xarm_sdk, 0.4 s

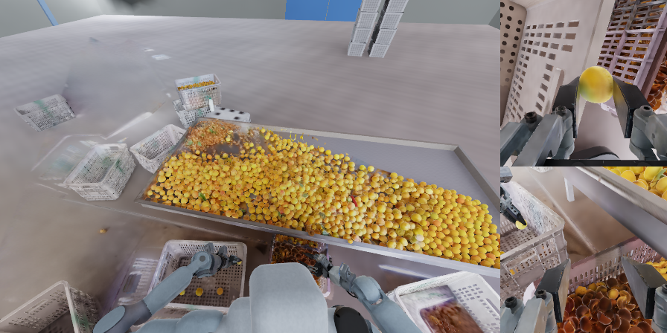R 296 -189 464, 62 65 -44, 73 -69 0, 47. L 346 140 321, 25 -53 -81, 17 -80 58, 27. Camera -50 67 1504, 70 -2 -72, -6 -100 -2
right.set_servo_cartesian([296.1, -189.0, 464.5, -180.0, -63.8, 46.5])
right.set_gripper_position(393)
left.set_servo_cartesian([345.6, 139.6, 321.4, 144.4, -6.2, 16.3])
left.set_gripper_position(224)

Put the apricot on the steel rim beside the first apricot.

right.set_servo_cartesian([311.4, -89.7, 430.2, -179.9, -64.5, 62.4])
right.set_gripper_position(394)
left.set_servo_cartesian([339.7, 44.5, 371.4, 128.6, -11.8, 7.6])
left.set_gripper_position(173)
